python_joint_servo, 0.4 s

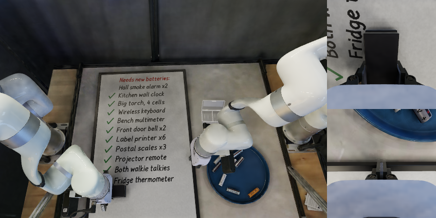R joints 25 18 -12 46 0 20 195, -105 -68 26, 0 15 -99, -100 0 0, 0. L joints -50 0 9 26 0 24 -218, -222 274 34, 0 0 -100, -100 0 0, 43. Camera -329 55 979, 43 -1 -90, -4 -100 -1
right.servo_j([0.441, 0.314, -0.204, 0.811, 0.005, 0.345, 3.407])
right.gripper.move(0.000)
left.servo_j([-0.868, 0.000, 0.161, 0.447, -0.005, 0.413, -3.813])
left.gripper.move(0.043)

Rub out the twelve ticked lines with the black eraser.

left.servo_j([-0.832, 0.073, 0.180, 0.544, -0.037, 0.437, -3.721])
left.gripper.move(0.040)
